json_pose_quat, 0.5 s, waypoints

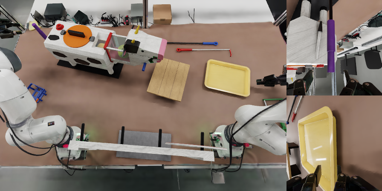R 372 -825 69, 19 76 -62, -17 -60 -78, 31. L 623 794 368, 38 -82 -42, 91 42 1, 59. Camera -85 10 1040, 35 2 -94, 0 -100 -2
{"right": {"position": [0.372, -0.825, 0.069], "rotation": [0.433, -0.892, 0.117, -0.049], "gripper": 0.031}, "left": {"position": [0.623, 0.794, 0.368], "rotation": [0.455, 0.457, 0.708, -0.286], "gripper": 0.059}}

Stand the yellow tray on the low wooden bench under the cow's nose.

{"right": {"position": [0.389, -0.823, 0.064], "rotation": [0.432, -0.891, 0.125, -0.060], "gripper": 0.030}, "left": {"position": [0.624, 0.794, 0.368]}}
